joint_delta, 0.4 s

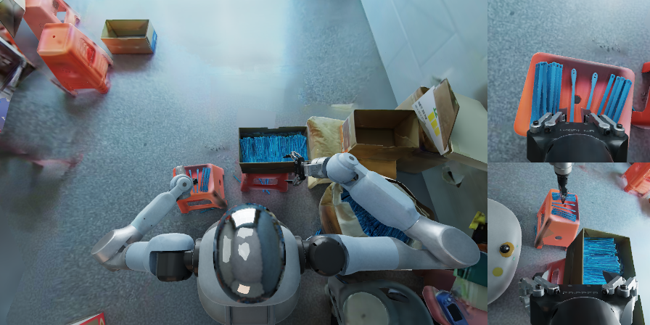R joints -143 0 108 132 28 -22 -48, 332 -163 651, 23 51 -83, 95 6 31, 95. L joints 56 -35 7 -108 -105 29 -61, 352 302 343, 26 6 -96, 25 -97 0, 24. Camera 46 3 1677, 30 1 -95, -2 -100 -1

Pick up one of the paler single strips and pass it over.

R500500500500500500500446 L479524543497487477512498
